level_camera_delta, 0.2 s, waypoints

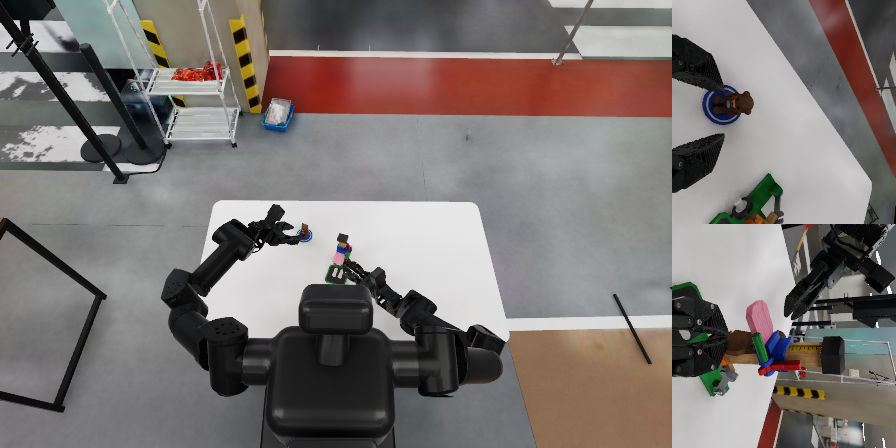R 46 1303 651, -64 26 72, 75 0 67, 3. L -150 1296 793, 57 68 46, 64 0 -77, 50. Camera 1384, 1 84 54, 100 -1 0

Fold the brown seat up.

R505500490500500500499 L500500500500500500502
